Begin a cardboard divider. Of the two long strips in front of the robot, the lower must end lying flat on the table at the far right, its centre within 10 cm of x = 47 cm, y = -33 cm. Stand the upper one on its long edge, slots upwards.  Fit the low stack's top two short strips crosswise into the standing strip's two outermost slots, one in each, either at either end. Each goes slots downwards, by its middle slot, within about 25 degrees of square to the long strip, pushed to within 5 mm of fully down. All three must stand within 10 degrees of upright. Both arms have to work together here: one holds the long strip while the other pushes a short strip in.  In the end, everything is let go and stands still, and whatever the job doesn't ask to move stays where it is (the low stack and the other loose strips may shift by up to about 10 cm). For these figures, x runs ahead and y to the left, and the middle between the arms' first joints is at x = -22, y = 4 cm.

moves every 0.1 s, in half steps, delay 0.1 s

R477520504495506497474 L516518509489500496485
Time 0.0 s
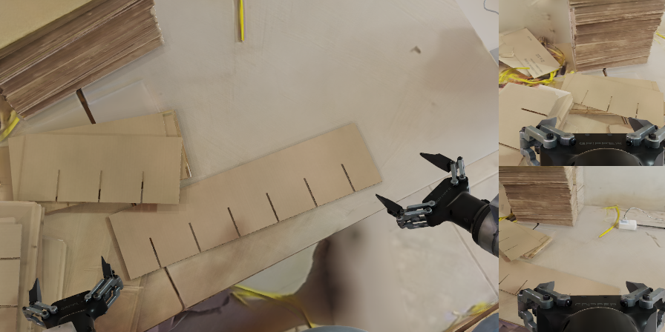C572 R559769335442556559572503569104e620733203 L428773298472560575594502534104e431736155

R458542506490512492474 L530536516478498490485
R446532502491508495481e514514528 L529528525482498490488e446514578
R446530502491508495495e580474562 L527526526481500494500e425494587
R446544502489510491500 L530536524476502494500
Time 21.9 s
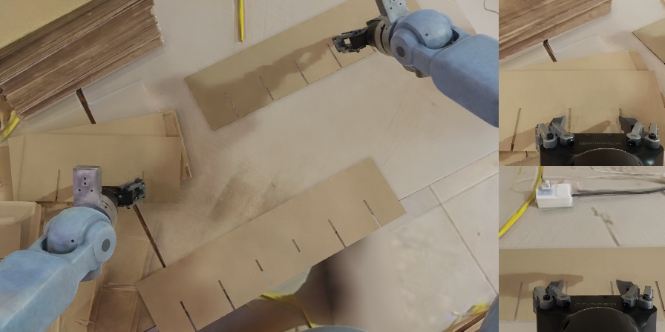C572 R550813424474583550589500546079e619709322 L438813346500583556600501499079e400700238

L500514500
L500514500
L500516500
L500500500
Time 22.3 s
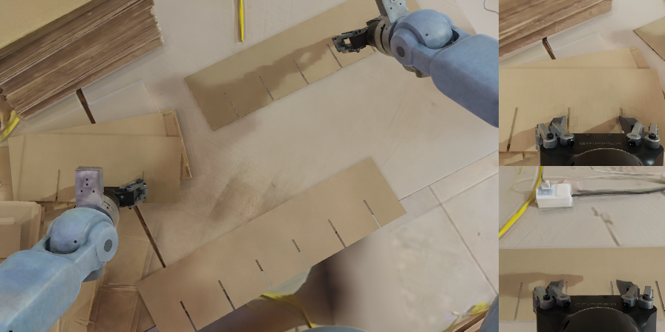C572 R550813424474583550589500546079e619709322 L438814347500582557600501499079e400701239

L500500500500500500500
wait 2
L504502497
L508504498
L513504498
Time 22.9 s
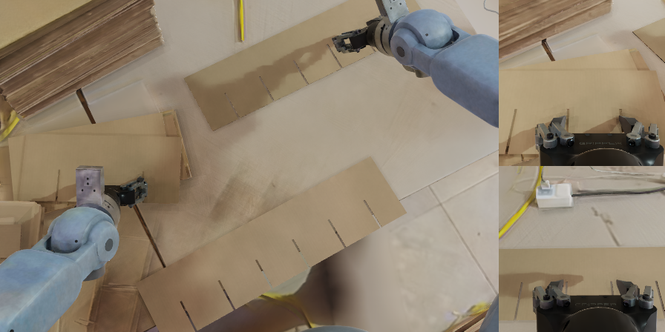C572 R550813424474583550589500546079e619709322 L438814347500582557600501499079e401702239

L515504497
L518504496
L521506495
L521504495
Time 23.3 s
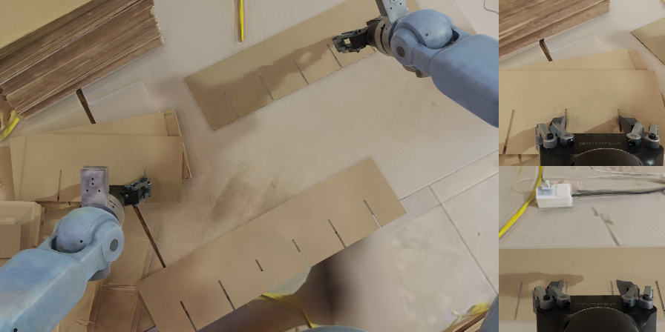C572 R550813424474583550589500546079e619709322 L440815347500582557600501499079e401702240

L520504497
L515504497
L509504496
L505504496
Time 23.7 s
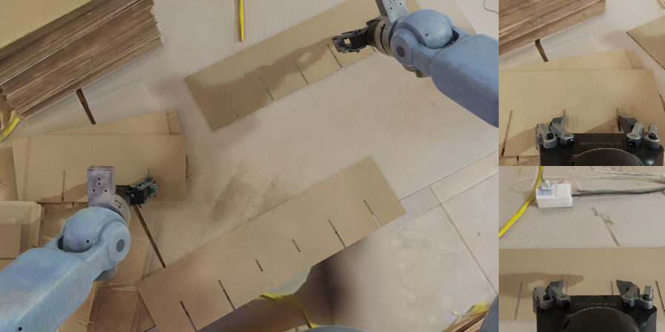C572 R550813424474583550589500546079e619709322 L442815347500582558600501499079e402703241

L505502496
L505502496
L505502496
hold
hold
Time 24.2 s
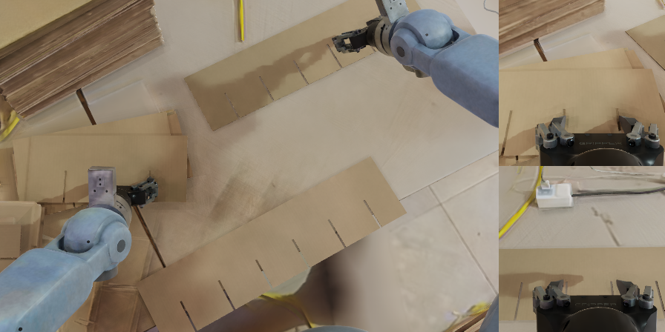C572 R550813424474583550589500546079e619709322 L443815347500582557600501499079e402703241

L501502498
L501504498
L501504498499500497487
L500502500499500497487
L499504497500500500489
L499504497500500500492
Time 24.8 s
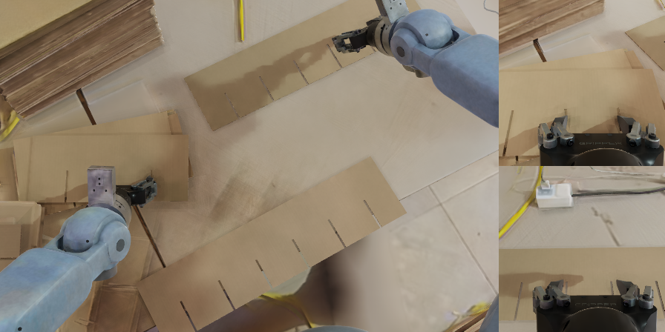C572 R550813424474583550589500546079e619709322 L443814347501582557600500499074e402703240

L499496497500500500492
L499488497498500499492
L501476498
L500462504
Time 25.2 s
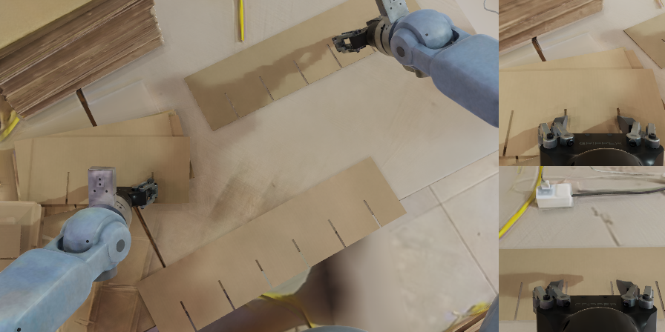C572 R550813424474583550589500546079e619709322 L444814345502583556600499498074e401702240

L496466511
L494478515
L491488511
L492490510
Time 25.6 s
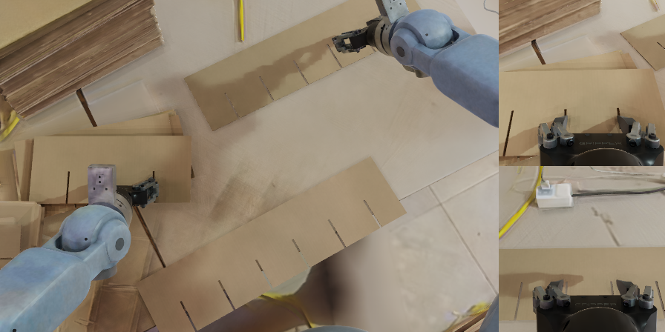C572 R550813424474583550589500546079e619709322 L444811346502583556600499498074e401700240

L492490510
L491490511
L492490510
L494494506
L496496503
hold
